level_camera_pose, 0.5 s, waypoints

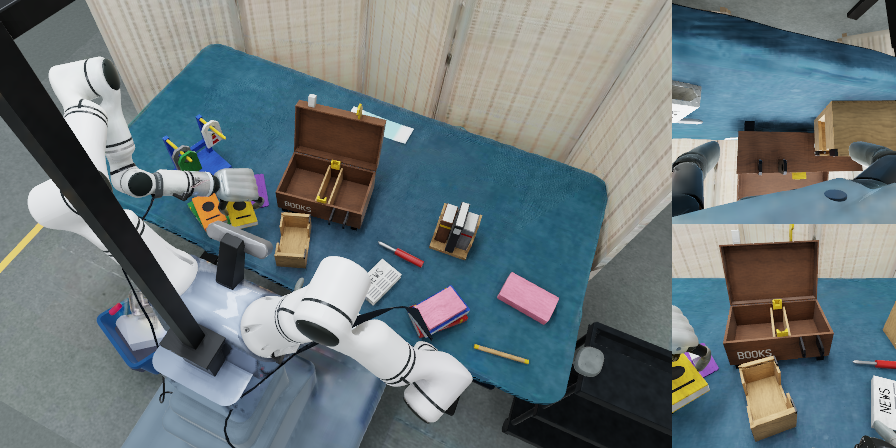R -22 1093 506, 7 50 86, -100 0 8, 97, tips -5 68 144, -12 154 151, -15 87 76, -34 78 72, -51 80 66. L -239 1054 696, -7 99 -10, 93 10 35, 63, tips 5 81 136, 19 137 151, 21 87 84, 37 78 73, 54 80 67. Camera 1155, 1 85 53, 100 -1 0
R495773377507550586400500508097t500500500i500500500m500500500r500500500l500500500 L440764424493599490593510535063t500500500i500500500m500500500r500500500l500500500

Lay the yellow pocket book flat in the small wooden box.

R495773377507550586400500508104t500501500i500499500 L470765412505599488600494495016
